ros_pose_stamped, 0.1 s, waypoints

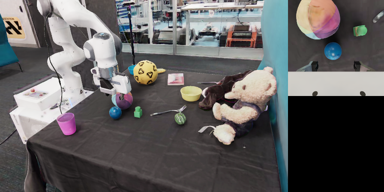R 483 -212 133, 1 2 -100, 99 -15 0, 79. Camera 1008 -893 571, -42 78 -47, 90 43 -7
pose: {position: {x: 0.4831, y: -0.2116, z: 0.1330}, orientation: {x: -0.758, y: -0.653, z: -0.010, w: 0.006}}
gripper: {position: 0.0788}

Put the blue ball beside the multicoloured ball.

pose: {position: {x: 0.4762, y: -0.2124, z: 0.1487}, orientation: {x: -0.763, y: -0.646, z: 0.001, w: 0.000}}
gripper: {position: 0.0793}
